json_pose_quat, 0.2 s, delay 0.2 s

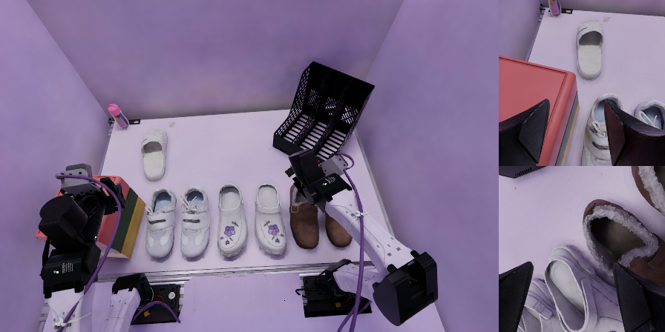R 303 -225 169, 64 -23 -73, -69 -59 -42, 82. L 243 336 310, 96 14 -24, 14 -99 0, 56. Camera -100 -49 924, 53 0 -85, -5 -100 -3
{"right": {"position": [0.303, -0.225, 0.169], "rotation": [0.058, -0.813, 0.450, -0.364], "gripper": 0.082}, "left": {"position": [0.243, 0.336, 0.310], "rotation": [0.046, -0.786, -0.056, -0.615], "gripper": 0.056}}

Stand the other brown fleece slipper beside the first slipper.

{"done": true}
